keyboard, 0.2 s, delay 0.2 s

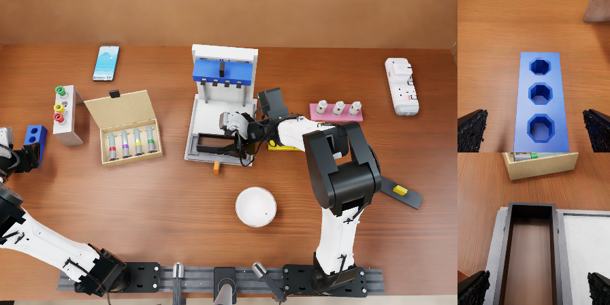R -17 822 414, -83 55 9, 9 -3 100, 67. L -585 828 394, -5 58 81, 100 0 6, 69. Camera 886, 0 91 41, 100 0 0

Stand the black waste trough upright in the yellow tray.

R> f1 L> x1
